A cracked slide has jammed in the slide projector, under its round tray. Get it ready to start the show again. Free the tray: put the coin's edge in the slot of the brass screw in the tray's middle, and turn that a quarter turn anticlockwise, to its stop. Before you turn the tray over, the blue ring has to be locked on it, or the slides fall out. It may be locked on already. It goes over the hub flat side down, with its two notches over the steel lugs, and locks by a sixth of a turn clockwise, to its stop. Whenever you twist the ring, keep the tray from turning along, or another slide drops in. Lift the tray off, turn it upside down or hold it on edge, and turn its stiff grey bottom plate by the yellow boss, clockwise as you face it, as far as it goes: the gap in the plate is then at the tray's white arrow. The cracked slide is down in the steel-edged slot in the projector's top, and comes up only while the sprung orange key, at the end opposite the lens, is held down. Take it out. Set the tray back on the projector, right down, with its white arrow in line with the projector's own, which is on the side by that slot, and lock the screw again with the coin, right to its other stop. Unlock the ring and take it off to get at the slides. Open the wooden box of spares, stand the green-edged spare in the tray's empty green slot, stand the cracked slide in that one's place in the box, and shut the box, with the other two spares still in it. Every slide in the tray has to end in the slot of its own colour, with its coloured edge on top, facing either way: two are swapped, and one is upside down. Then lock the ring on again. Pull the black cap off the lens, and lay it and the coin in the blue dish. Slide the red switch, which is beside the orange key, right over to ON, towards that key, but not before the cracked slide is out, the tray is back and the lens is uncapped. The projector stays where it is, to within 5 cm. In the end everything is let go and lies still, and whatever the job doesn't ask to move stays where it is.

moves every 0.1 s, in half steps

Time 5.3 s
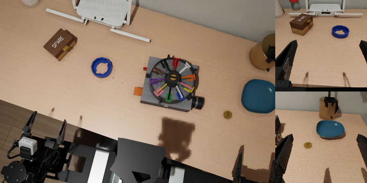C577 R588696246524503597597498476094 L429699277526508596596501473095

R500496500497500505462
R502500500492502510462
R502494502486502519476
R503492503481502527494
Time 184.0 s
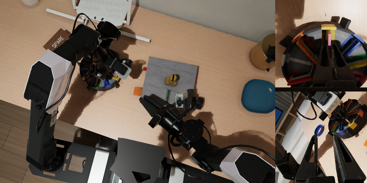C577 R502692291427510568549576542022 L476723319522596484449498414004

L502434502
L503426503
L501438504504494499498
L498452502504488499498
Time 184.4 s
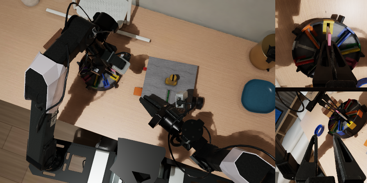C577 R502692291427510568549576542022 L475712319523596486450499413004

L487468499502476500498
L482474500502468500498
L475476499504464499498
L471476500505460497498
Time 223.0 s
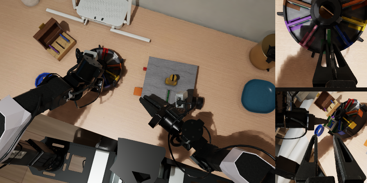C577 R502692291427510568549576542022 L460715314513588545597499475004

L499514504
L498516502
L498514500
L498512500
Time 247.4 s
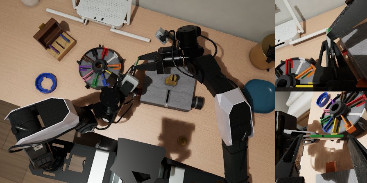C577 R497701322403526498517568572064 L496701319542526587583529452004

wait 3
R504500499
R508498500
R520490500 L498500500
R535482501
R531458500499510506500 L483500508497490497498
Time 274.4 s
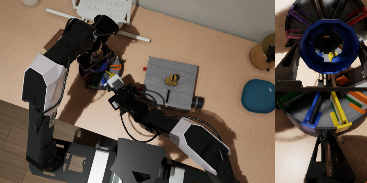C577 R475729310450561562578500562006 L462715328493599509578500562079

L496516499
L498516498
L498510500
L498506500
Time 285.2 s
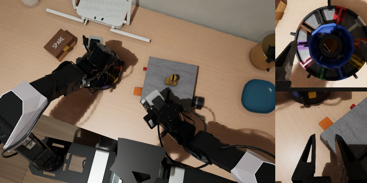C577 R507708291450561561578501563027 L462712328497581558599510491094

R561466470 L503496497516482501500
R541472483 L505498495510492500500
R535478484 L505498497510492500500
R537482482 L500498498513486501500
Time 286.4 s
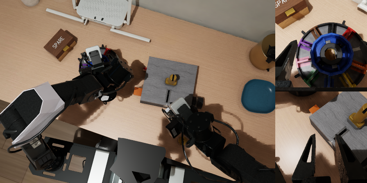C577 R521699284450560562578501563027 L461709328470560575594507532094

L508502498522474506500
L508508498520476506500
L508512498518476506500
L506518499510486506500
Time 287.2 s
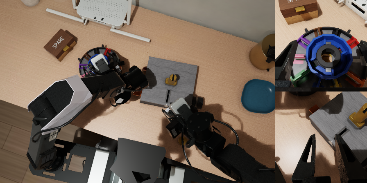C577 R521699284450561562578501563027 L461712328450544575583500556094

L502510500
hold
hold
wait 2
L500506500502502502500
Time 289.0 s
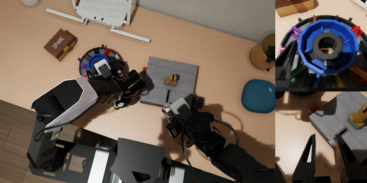C577 R521699284450561562578501563027 L463721328453542577585499552094

hold
hold
L498500500500500500460
L498500500500500500460
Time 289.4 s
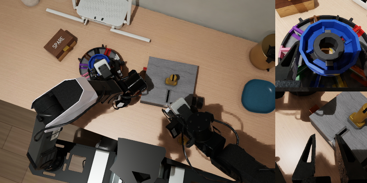C577 R521699284450561562578501563027 L462721328453542577585499552080

L498500500500500500460
L500500500500500500460
L500500500500500500460
L500500500500500500460
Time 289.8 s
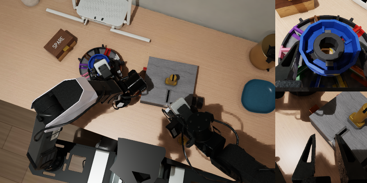C577 R521699284450561562578501563027 L462721328453542577585499552079

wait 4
R506498489 L500496500
R513500475 L500492500
R522498452 L500482500
R529496436 L502472502
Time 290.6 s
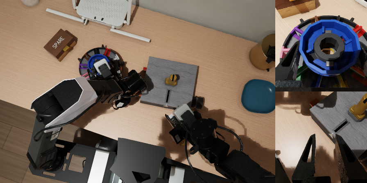C577 R525699279451561562578500562027 L462720328452543577585502552079

R523494446 L504470501
R525496445 L513458501505508497490
R528498439 L518450500503516497490
R525498445 L518452498505514495490
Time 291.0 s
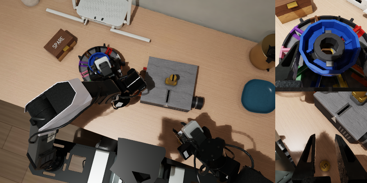C577 R530699268451561562578500562027 L464715328457544579589504546079

R511494473 L525448495507520492490
R500496492 L537448492505532495490
R500500498 L543444489506538490490
L543440489508538488490
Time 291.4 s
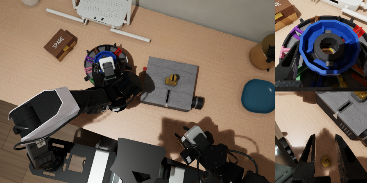C577 R531699265450561561578501563027 L471709327477545586597505524079

L541440489508536490490
L543442489506536490490
L543446489506536490490
L543446489506538490490
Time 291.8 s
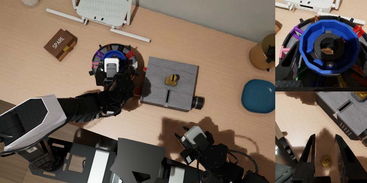C577 R531699265450561561578501563027 L480702324502545589600504496079

L543446489504538491490
L543446491504536491490
L543444491506536490490
L543444493506536489490
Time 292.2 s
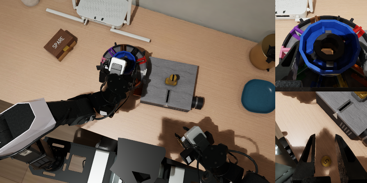C577 R531699265450561561578501563027 L488697321527546585595503468079

L541444493506536489490
L540444495506536490490
L540448495504536491490
L540448497504536491490
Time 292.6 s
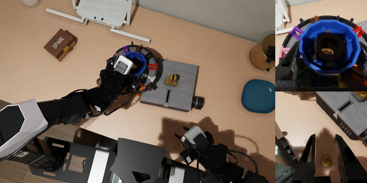C577 R531699265450561561578501563027 L497692319551546573582501442079

L540448497505536493490
L540450497506534490490
L540450497506534490490
L540456497505536493490
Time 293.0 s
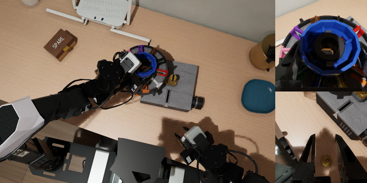C577 R531699265450561561578501563027 L505688316569546556563499422079

L542458497505536493490
L543458499505536493490
L545462499505536493490
L543464499505536493490
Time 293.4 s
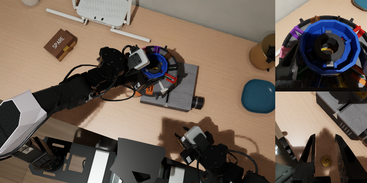C577 R531699265450561561578501563027 L513684313582545534539498408079

L544468497505538495490
L544468497505538495490
L545470499503536493490
L545472499503536493490
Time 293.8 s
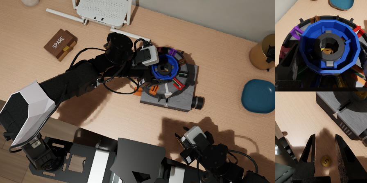C577 R531699265450561561578501563028 L521681311589544510512497401079

L547478498503538495490
L544480497503536495490
L531486501503522495490
L525494503503516495490
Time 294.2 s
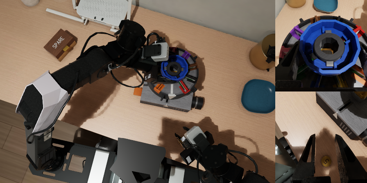C577 R531699265450561561578501563028 L527680310589544491492497400079

L522496497503518495490
L520492498503516495490
L515496501503508495490
L510498500503504493490
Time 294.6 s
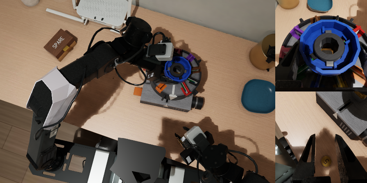C577 R531699265450561561578501563028 L530683310588544484484496401079

L506496499505504493490
L503496497505504495490
L504492499505502493490
L504486499505502493490
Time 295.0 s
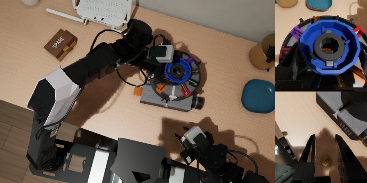C577 R531699265450561561578501563028 L530686309588544483483497401079

L502482500503502493490
L502476500505502493490
L502478500505500493490
L502478500505500493490
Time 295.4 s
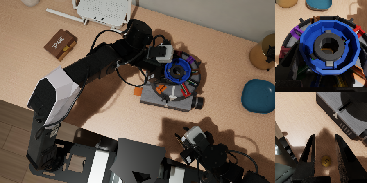C577 R531699265450561561578501563028 L530686309588544483483497402079

L502476500505502495490
L502478498503502495490
L502486498
L500496500
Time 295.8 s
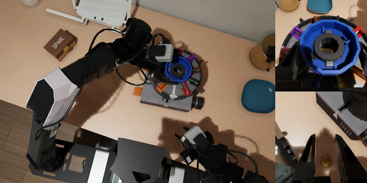C577 R531699265450561561578501563028 L531683310589542484483499402079

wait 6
L500504502
L499508504502500500490
L499512504
L499518506
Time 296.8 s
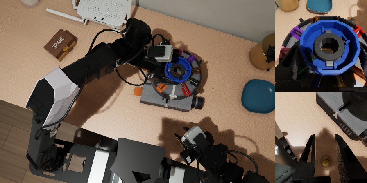C577 R531699265450561561578501563028 L531684310589542483482499402079

L499516504
L499512504
L498506502
hold
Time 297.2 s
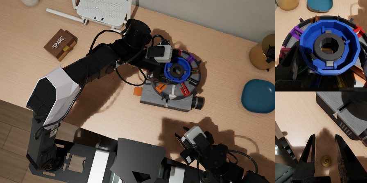C577 R531699265450561561578501563028 L530686310589542483482499402079

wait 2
L500506502
L500510502502500500490
L500518502
L500524502
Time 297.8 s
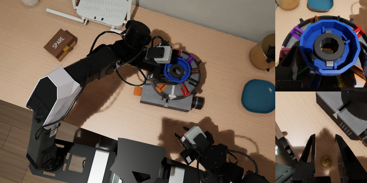C577 R531699265450561561578501563028 L530688310590541484482500402079

L498534502
L498542500
L500550500
L500550500
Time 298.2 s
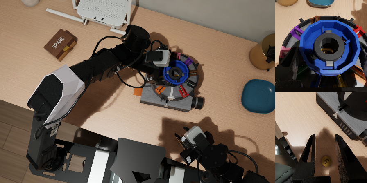C577 R531699265450561561578501563028 L530695310590541484482501402079

L500534500
L498530500
L500526500
L500524500
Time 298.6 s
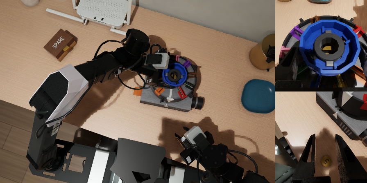C577 R531699265450561561578501563028 L530700310590541484482501402079

L500522500
L500520502
L500520500
L500514500
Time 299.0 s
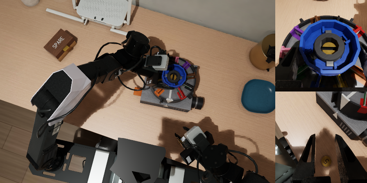C577 R531699265450561561578501563028 L530704310590542484482500402079

L500514500
L500514500
L498518500
L498514500
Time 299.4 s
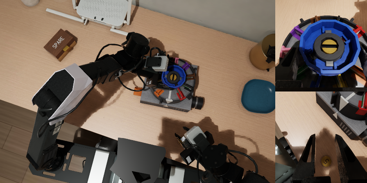C577 R531699265450561561578501563028 L530705310590541484482500402079

L500508500
L500508500
L500508500
L500508500
L500508500
L500508500
L500508500
L498508500
L498506500
L500506500
L500504500
hold
R505504495497500497529 L500502498500498500516
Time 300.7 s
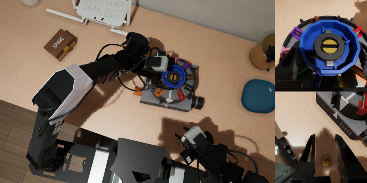C577 R531699265450561561578500563034 L530705311590541484482501402080

R510506490494498491529 L500502498500498500516
R520514479488492482516 L500498500502500500513
R525516472485490477500
R528518469480490472500 L498488498
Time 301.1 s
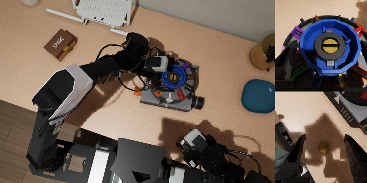C577 R535703260457573552574496567055 L530706311590541484482501402094

R527520472479488470500 L500476498
R523522475479488470500 L500460500
R522526477477488468500 L500450500
R519526482477486468500 L500464500
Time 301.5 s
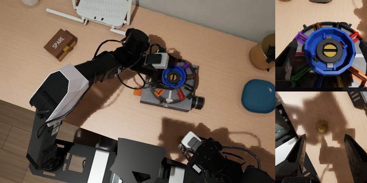C577 R540708254470588537566491575055 L530699311590541484482502402094

R515526484477488468500 L500482498
R514526489477490468500 L501498496
R510526492477488468500 L502502498
R507526496477488468500
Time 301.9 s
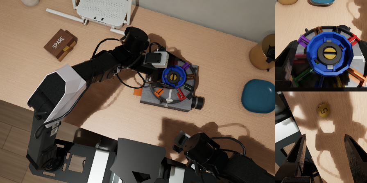C577 R543712252485596523558489581055 L530697311590540485482503402094

R505526497476488466500
R502526502476488466500
R499526506477488468500
R496526511477488468500
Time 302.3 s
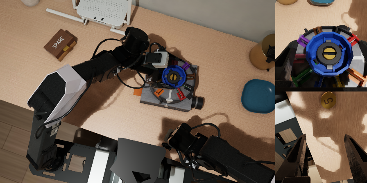C577 R544717251508600505547491588055 L530697311590541485482502402094

R495526513476488466500
R490528519476488466500
R488528521476488466500
R487528523479490470500
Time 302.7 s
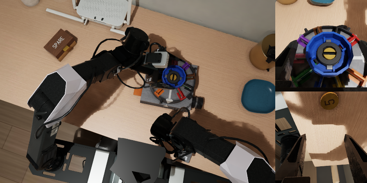C577 R542722254531595492537496593055 L530697311590541485482502402094

R486528521483492477500
R489522517488494482500
R496520509494498489500
R497518507497498495500
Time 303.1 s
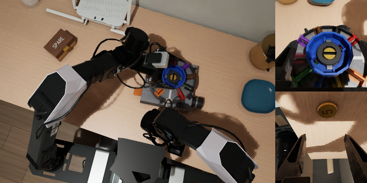C577 R541726257541590487534499594055 L530697311590541485482502402094

R499518504497498495500
R499518504497500495500
R497520505
R497518507497500497500
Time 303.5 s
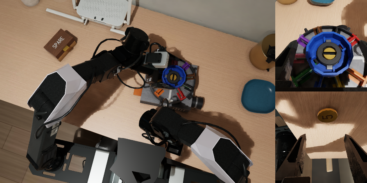C577 R541729257543589486533499594055 L530697311590541485482502402094

R499512504
R501508504
R500504502
R500504502
R500502502
hold
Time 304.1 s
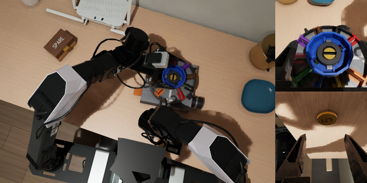C577 R540730257544589485533500594055 L530697311590541485482502402094

hold
hold
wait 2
R502506502
R502510502
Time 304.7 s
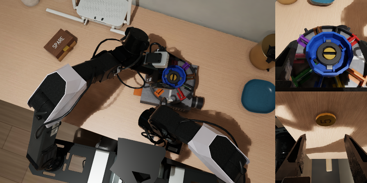C577 R540730258544589485533500594055 L530697311590541485482502402094

R502518502
R504522499
R504516499
R502514500
